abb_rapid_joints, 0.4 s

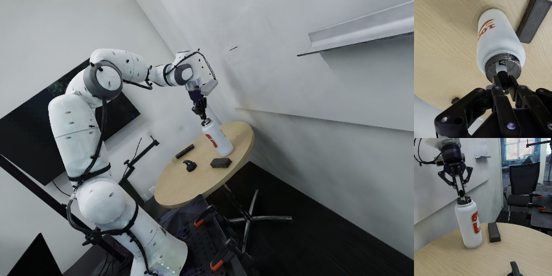R joints 22 24 18 -97 17 118 -100, 467 -465 258, 27 24 -93, -65 76 1, 18. Camera -626 -282 546, 93 -11 -34, -30 -78 -56
MoveAbsJ [22.5,24.4,18.1,-96.8,16.8,118.3,-100.5], vmax, fine, tool0;
g_MoveTo 17.8;

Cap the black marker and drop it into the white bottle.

MoveAbsJ [22.8,23.5,17.9,-98.1,16.8,119.1,-100.5], vmax, fine, tool0;
g_MoveTo 0.2;
